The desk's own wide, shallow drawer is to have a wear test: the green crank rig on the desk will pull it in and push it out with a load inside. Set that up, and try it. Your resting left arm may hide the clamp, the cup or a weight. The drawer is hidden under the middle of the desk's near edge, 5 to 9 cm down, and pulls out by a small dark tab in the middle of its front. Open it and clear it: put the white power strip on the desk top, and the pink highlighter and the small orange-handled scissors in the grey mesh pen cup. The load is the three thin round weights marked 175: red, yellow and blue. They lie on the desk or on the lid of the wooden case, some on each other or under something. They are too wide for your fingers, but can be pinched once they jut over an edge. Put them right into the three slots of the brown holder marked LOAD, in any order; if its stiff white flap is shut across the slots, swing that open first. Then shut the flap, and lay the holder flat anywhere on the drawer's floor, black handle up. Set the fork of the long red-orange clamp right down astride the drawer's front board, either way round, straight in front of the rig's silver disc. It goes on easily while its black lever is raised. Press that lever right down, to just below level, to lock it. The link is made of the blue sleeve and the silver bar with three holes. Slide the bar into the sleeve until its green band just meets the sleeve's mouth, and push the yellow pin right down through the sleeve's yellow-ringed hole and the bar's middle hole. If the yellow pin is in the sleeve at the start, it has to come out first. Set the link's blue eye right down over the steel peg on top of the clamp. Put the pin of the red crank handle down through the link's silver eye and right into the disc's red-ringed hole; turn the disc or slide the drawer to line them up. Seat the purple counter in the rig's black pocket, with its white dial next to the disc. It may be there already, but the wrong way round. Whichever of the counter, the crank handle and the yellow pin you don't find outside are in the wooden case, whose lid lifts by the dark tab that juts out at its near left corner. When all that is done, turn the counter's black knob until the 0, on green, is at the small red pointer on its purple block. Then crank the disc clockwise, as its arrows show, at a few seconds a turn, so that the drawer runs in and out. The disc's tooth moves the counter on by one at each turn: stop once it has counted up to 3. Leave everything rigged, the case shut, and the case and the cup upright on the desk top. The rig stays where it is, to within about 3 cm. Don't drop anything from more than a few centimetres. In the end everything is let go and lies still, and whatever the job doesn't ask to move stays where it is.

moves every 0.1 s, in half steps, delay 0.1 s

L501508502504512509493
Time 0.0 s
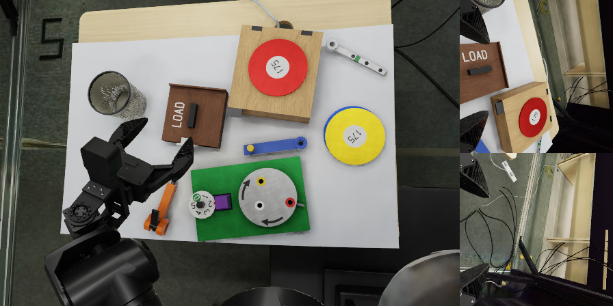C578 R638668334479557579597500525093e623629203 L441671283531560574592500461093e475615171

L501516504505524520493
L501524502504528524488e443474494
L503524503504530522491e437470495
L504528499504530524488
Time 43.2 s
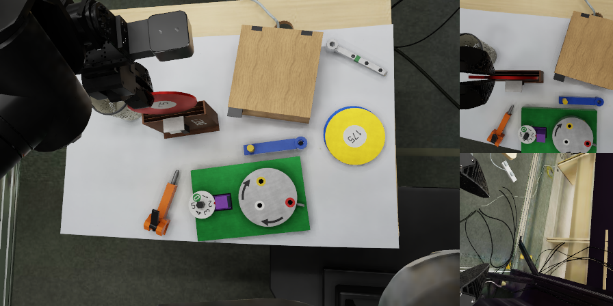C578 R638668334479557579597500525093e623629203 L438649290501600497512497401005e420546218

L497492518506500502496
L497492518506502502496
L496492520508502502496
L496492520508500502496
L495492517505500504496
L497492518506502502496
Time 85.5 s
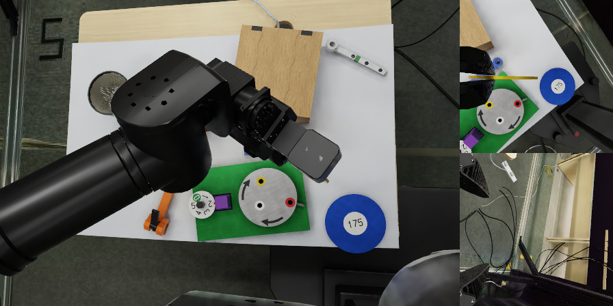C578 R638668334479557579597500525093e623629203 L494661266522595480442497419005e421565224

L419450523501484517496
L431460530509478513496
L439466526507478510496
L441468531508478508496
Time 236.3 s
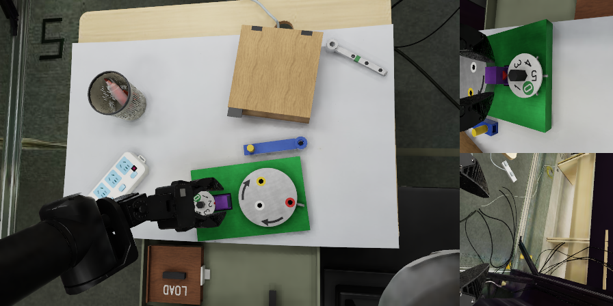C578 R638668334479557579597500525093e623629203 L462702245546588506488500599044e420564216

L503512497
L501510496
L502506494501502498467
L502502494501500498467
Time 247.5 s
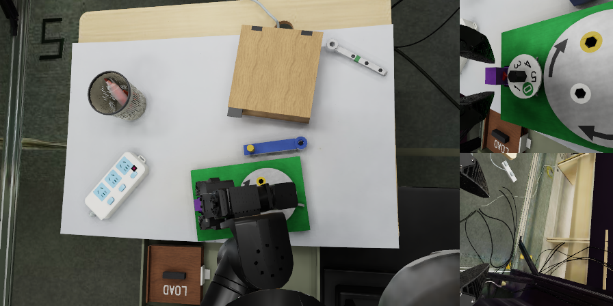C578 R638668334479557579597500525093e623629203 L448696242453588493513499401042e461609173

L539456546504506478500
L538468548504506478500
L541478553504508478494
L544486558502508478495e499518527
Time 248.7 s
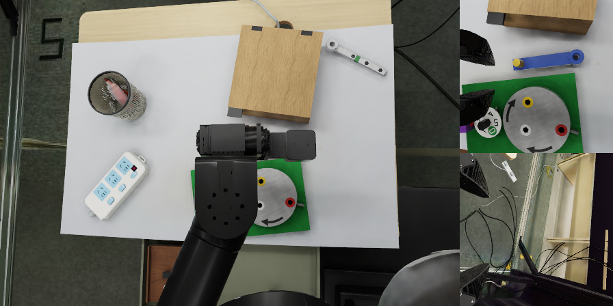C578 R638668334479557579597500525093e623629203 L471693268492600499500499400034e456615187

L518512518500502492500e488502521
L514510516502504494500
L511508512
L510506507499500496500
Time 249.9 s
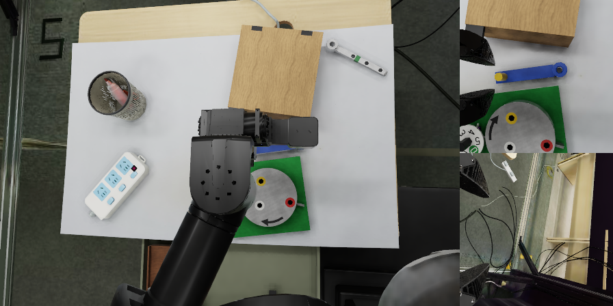C578 R638668334479557579597500525093e623629203 L476697273500600500498500400034e454616192

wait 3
L496518501
L493532502
L496534499
L501518498
L502516499
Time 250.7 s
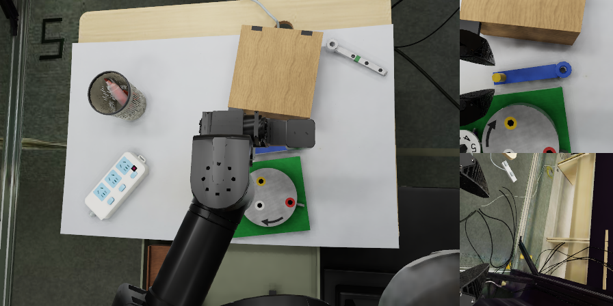C578 R638668334479557579597500525093e623629203 L475702274499600500498500400034e455616193

L502518501
L502518499
L502508499
L504508499
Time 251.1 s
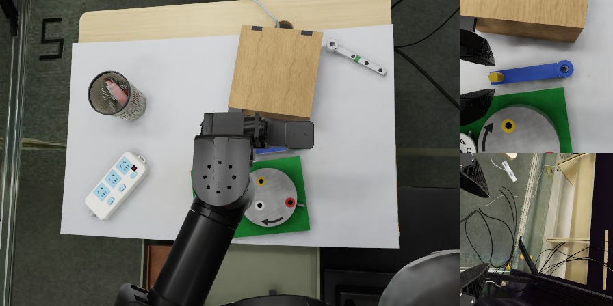C578 R638668334479557579597500525093e623629203 L474705274499600500498500400034e455617193

L504510501
L502512499
L502510501
L504512499
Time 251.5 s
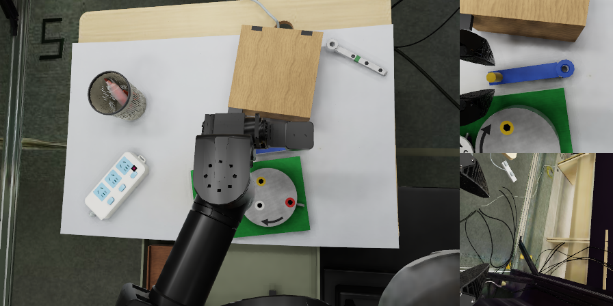C578 R638668334479557579597500525093e623629203 L474707274499600500498500400034e456617194

L504506499498500499466
L502502499498500499466
L502500501500498500476
L502500501500498500486
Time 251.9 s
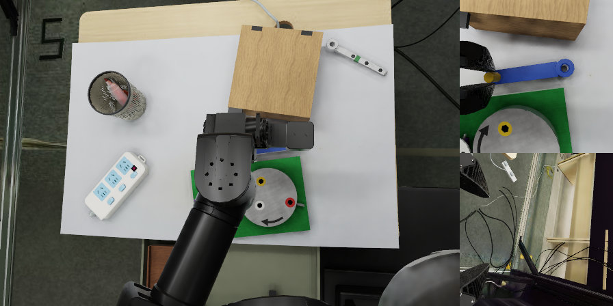C578 R638668334479557579597500525093e623629203 L475708274499600500498500400015e456617194

L502500501500500500486
L502500501501500498486
hold
hold
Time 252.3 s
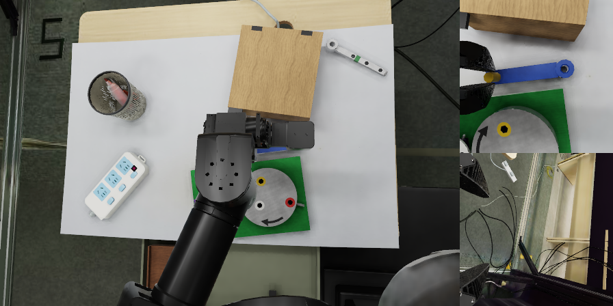C578 R638668334479557579597500525093e623629203 L475708274500600500498500400015e456617194

hold
hold
L477498487
L455496477
L437496474
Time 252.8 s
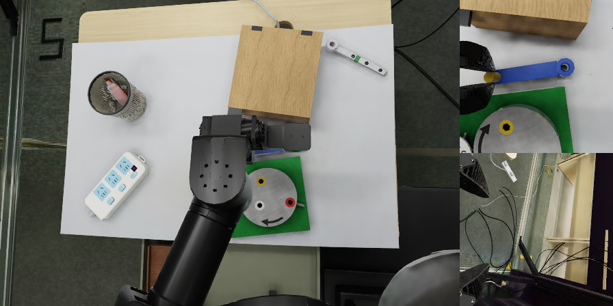C578 R638668334479557579597500525093e623629203 L470708271501600500498500400015e453614192

L436494476
L434494483
L432496489
L430498491
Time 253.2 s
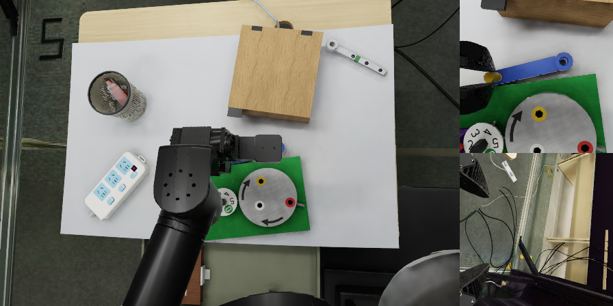C578 R638668334479557579597500525093e623629203 L459707268501600500498500400015e448609189

L430500491
L430500491
L429498493
L430498491
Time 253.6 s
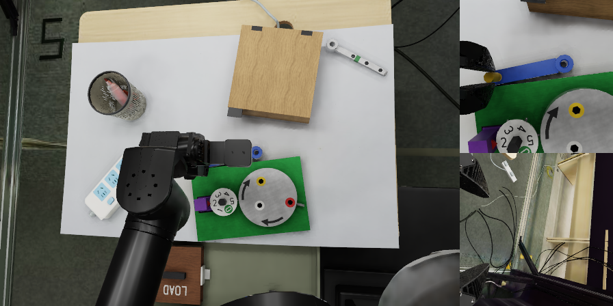C578 R638668334479557579597500525093e623629203 L446707266501600500498500400015e443605188

L430498491
L430500491
L429500493
L431498495
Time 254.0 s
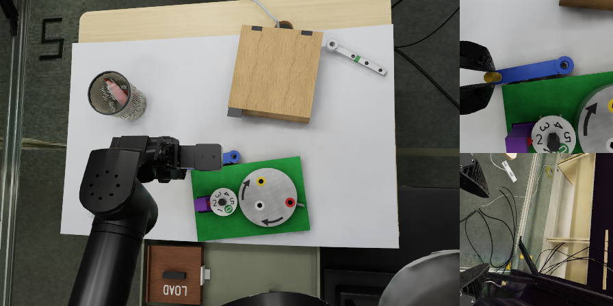C578 R638668334479557579597500525093e623629203 L433707265501600500498500400015e439601189

L432498499
L455498527
L477498552
L504498568
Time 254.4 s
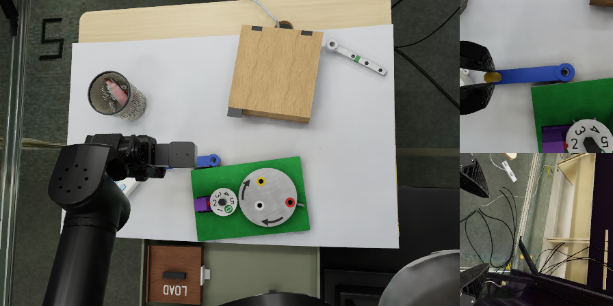C578 R638668334479557579597500525093e623629203 L424707269500600500499500400015e437600194

L513500566
L521498564
L526498561
L536500558
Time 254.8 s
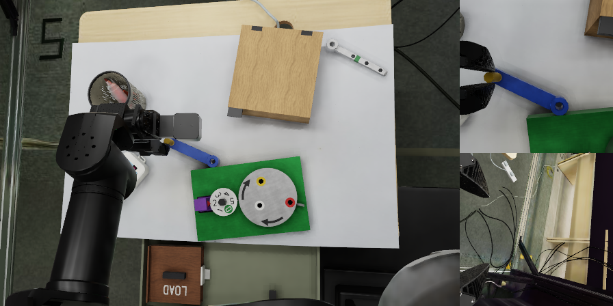C578 R638668334479557579597500525093e623629203 L427707281500600500498500400015e438604204

L544502552
L552500546
L549500539
L538500527
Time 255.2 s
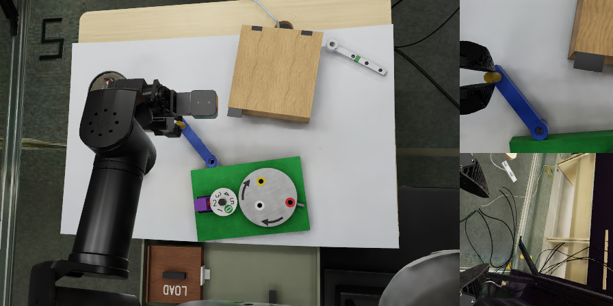C578 R638668334479557579597500525093e623629203 L436707290500600500499500400015e441608210

L532500519
L531500515
L534500514
L524498511
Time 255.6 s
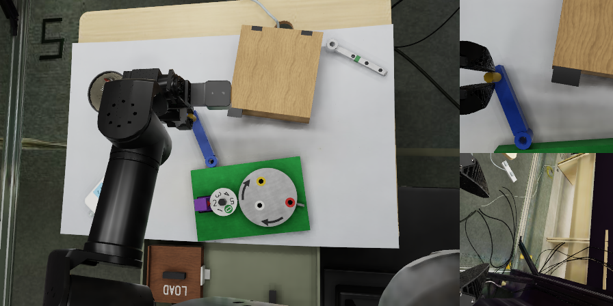C578 R638668334479557579597500525093e623629203 L441707293500600500499500400015e443610212

L521498508
L517500507
L517500505
L515498504
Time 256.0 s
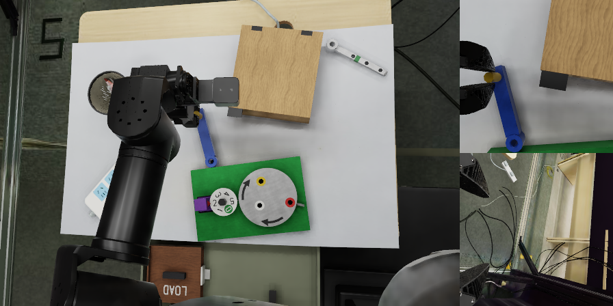C578 R638668334479557579597500525093e623629203 L444707294500600500499500400015e445612213

L515498506
L515500506
L515500506
L512500503
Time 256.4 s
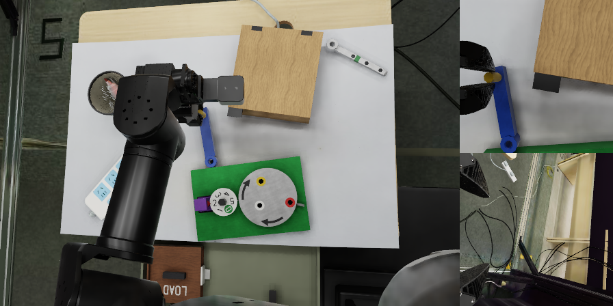C578 R638668334479557579597500525093e623629203 L446707294500600500498500400015e445612213

L507498504
L503498503
L503498503
L504500501
L504500501
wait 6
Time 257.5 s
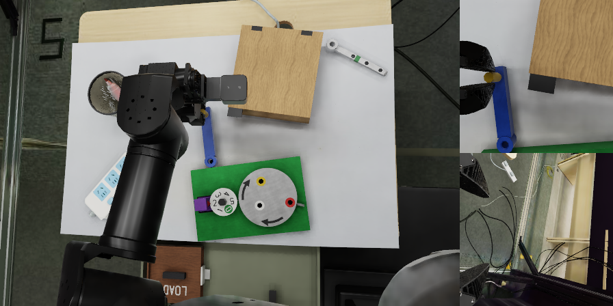C578 R638668334479557579597500525093e623629203 L447707295500600500498500400015e446612213

L499482502
L499468502
L502448494499504502490
L507436483499508502490
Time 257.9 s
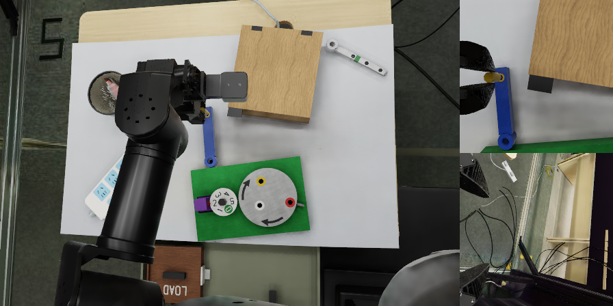C578 R638668334479557579597500525093e623629203 L448701294500600499497499400015e444611211

L520454464502516501490
L528478446502520501490
L535490433498524499490
L521492456498516499490
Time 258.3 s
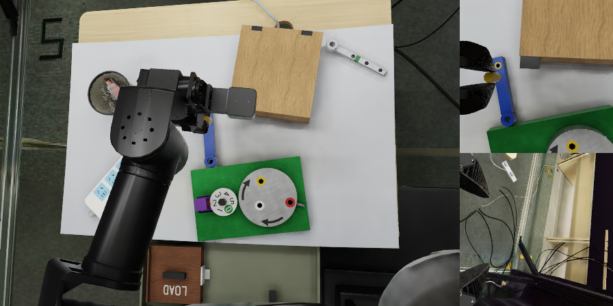C578 R638668334479557579597500525093e623629203 L454695285500600500484500401015e441607203

L518492457499516502490
L527490447501520502490
L537490436500524500490
L523492457498516499490
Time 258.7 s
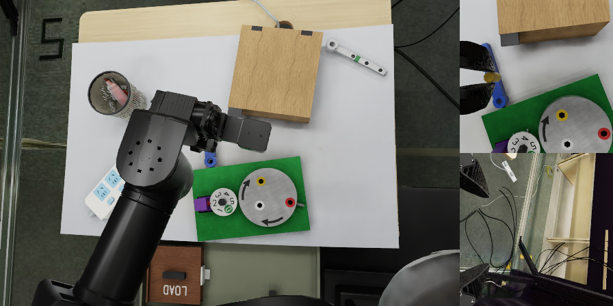C578 R638668334479557579597500525093e623629203 L460693275500600500471500404015e439602196

L521492456498516499490
L527488447500522500490
L535488435499524502490
L523492457499516502490
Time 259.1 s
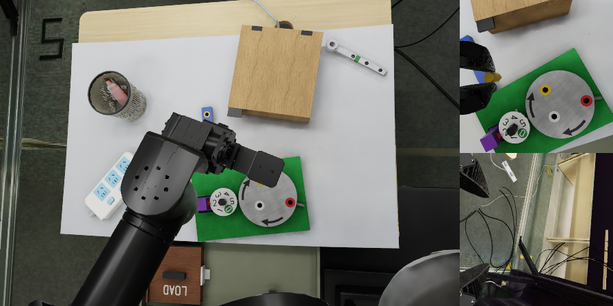C578 R638668334479557579597500525093e623629203 L466691265500600500458500409015e437597189

L525494455498516499490
L527490447500522500490
L537488436500524500490
L523492457500516500490
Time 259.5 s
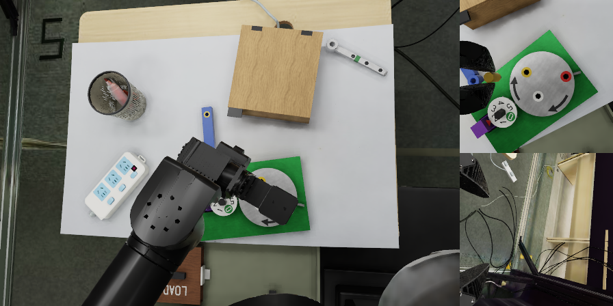C578 R638668334479557579597500525093e623629203 L472689255500600501446500416015e436592184

L524494459498516499490
L522492458499518502490
L528494454498518499490e502482478
L524496459498514499490
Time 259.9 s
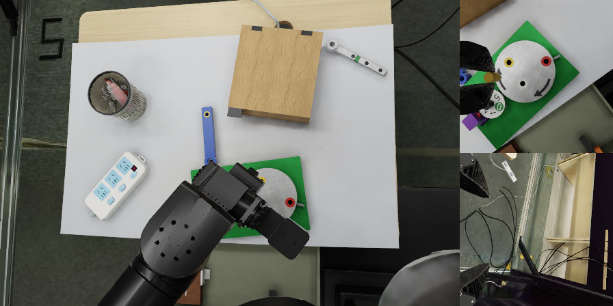C578 R638668334479557579597500525093e623629203 L477688246499600500435500424015e435588180

L517496469500510500490
L512498480501506498490
L506508487
L502514494
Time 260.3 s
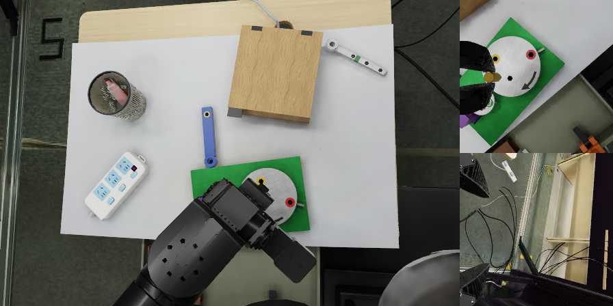C578 R638668334479557579597500525093e623629203 L480688243500600501433501426015e436587178

L502516492498502501490
L501514496
L499514496
L499512496
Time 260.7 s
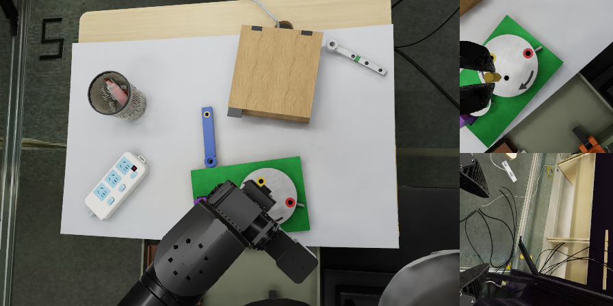C578 R638668334479557579597500525093e623629203 L480690243500600500432500427015e436588178

L501512496
L501512496
L499508498
L499504498
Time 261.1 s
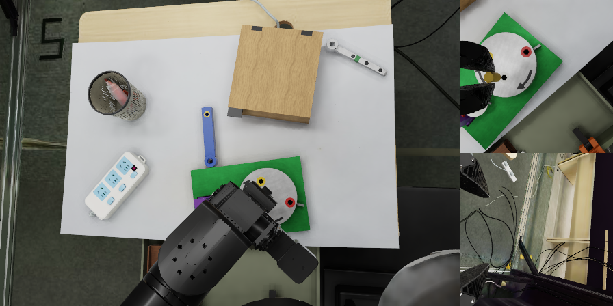C578 R638668334479557579597500525093e623629203 L480692242500600500432500427015e437589178

hold
hold
L498510499500502500490
L498520501
L498524499
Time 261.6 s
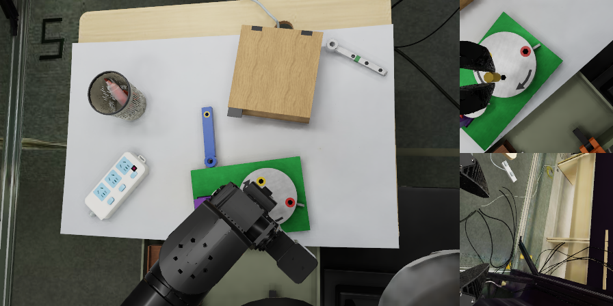C578 R638668334479557579597500525093e623629203 L480694242500600500432500427015e437590179

L498522499
L501522498
L498520499
L501514498
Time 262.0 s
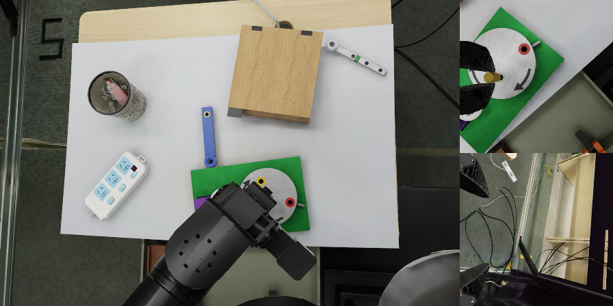C578 R638668334479557579597500525093e623629203 L480698242500600500432500427015e438592180

L498510499
L500510500
L498512499
L501512498
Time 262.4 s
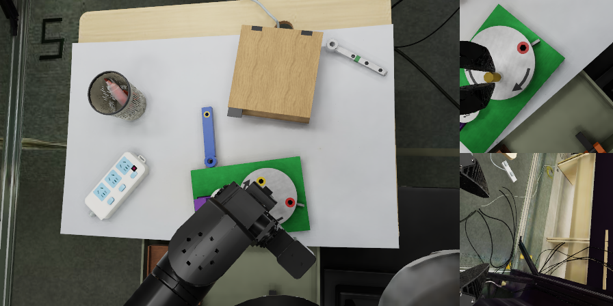C578 R638668334479557579597500525093e623629203 L480700242500600500432500427015e438593180

L499512498
L500508500
L498504499
L498504499
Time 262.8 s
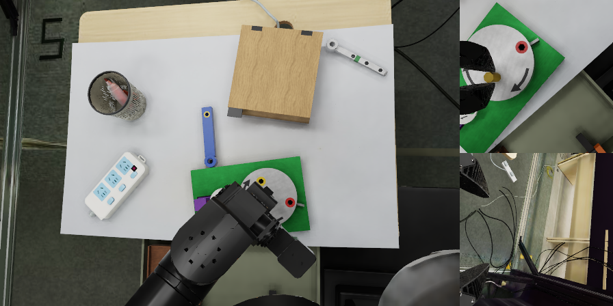C578 R638668334479557579597500525093e623629203 L480701242500600500431500427015e438593180

L498504499
L498504499
L499504498
L499504498
L498504499
L499504498
L499504498
L499504498
L498504499
L499504498
L499504498
L499504498501500498514
L499504498501500498514
L497504497500500500511
L496502499
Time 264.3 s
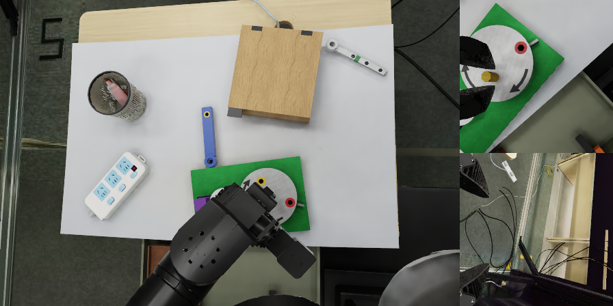C578 R638668334479557579597500525093e623629203 L481702242500600501431501427027e438593180

L496502499
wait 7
L509458511498498499500
L517416521497496497500
L534434547498494491500
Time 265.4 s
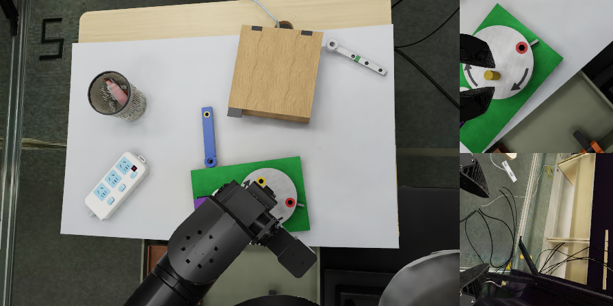C578 R638668334479557579597500525093e623629203 L482694243501600498433499426027e438594182

L542472556494492490500
L547488561494488490500
L534494543498492493500
L536494541496494493500
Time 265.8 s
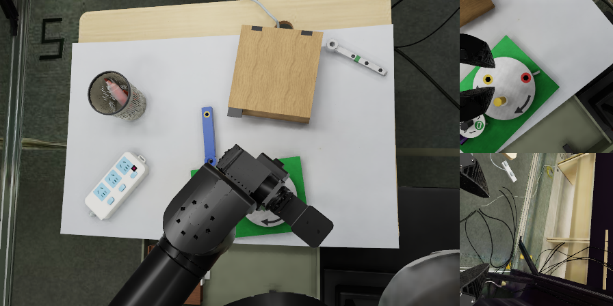C578 R638668334479557579597500525093e623629203 L489690254507600495437501422027e441601188

L543494545492490492500
L551490562494488490500
L536494541496492493500
L536494541496494493500
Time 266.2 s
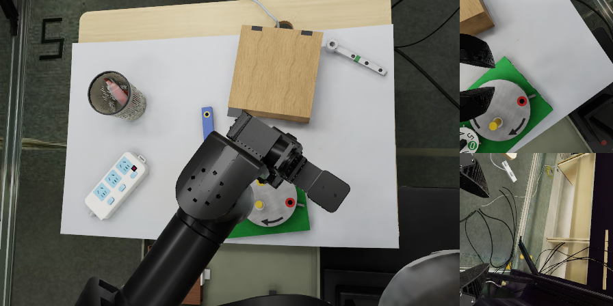C578 R638668334479557579597500525093e623629203 L497688263513599491442500418027e445610196

L543492545493490490500e520530554
L552490560495488488500e521530564
L532494540497494495500
L537494538496494493500
